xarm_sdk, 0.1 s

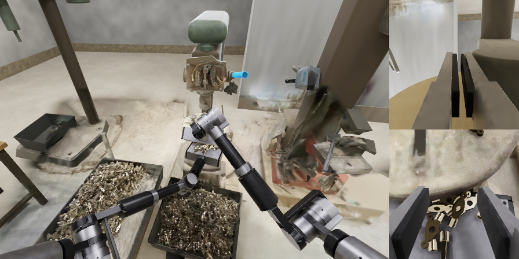R 748 -61 520, 69 -17 -71, -25 -97 0, 32. L 855 -88 427, 93 -34 -13, 35 94 1, 3. Base. Camera 140 0 1038, 80 0 -60, 0 -100 0
right.set_servo_cartesian([747.8, -60.5, 519.6, 180.0, -45.2, -14.2])
right.set_gripper_position(336)
left.set_servo_cartesian([855.2, -88.4, 426.6, 176.4, 82.8, 156.2])
left.set_gripper_position(27)
base.move(0.0, 0.0, 0.0)

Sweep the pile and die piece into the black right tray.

right.set_servo_cartesian([748.0, -61.1, 520.3, 180.0, -45.3, -14.3])
right.set_gripper_position(333)
left.set_gripper_position(20)
